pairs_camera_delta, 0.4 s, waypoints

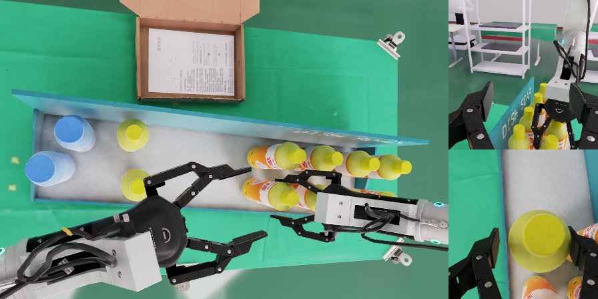R 103 95 745, -77 -5 64, 13 -99 8, 65. L 35 64 466, 94 -24 26, 24 97 4, 75. Camera 889, 26 -3 -96

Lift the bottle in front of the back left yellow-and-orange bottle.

R: position x=+4 y=-9 z=-65 rotation rx=+1.6 ry=-7.5 rz=+0.5 grip=+1 | L: position x=+0 y=+0 z=+0 rotation rx=+0.1 ry=+0.0 rz=+0.0 grip=+1
